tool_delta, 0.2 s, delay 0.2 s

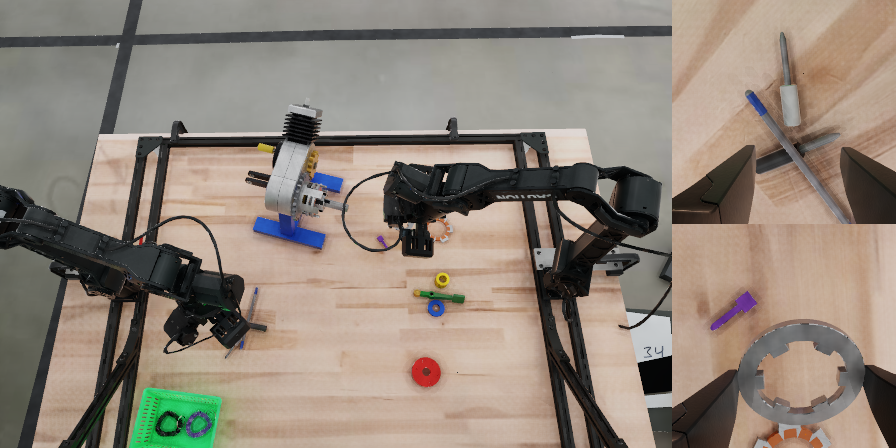R 122 965 408, -29 94 19, 6 -18 98, 57. L -247 982 190, 23 95 -22, -70 32 64, 39. Camera 1053, -2 92 38, 100 3 0

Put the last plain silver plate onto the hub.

R567495474491578523489 L500500500500500500500
